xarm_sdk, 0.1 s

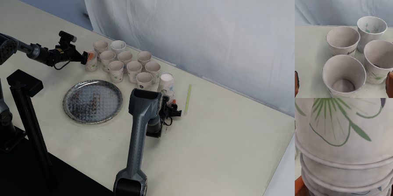R 490 -142 23, 92 29 -28, 30 -95 0, 70. L 463 275 135, 88 -2 -47, -2 -100 1, 96. Camera -496 -666 1215, 59 36 -72, 53 -85 0
right.set_servo_cartesian([490.2, -142.1, 22.8, 179.1, -73.8, 18.3])
right.set_gripper_position(596)
left.set_servo_cartesian([463.0, 275.1, 134.9, 179.3, -62.2, -0.4])
left.set_gripper_position(818)

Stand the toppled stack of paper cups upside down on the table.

right.set_servo_cartesian([489.0, -142.4, 18.2, 178.7, -73.3, 18.8])
right.set_gripper_position(708)
left.set_servo_cartesian([463.2, 275.1, 135.2, 179.2, -62.2, -0.2])
left.set_gripper_position(820)
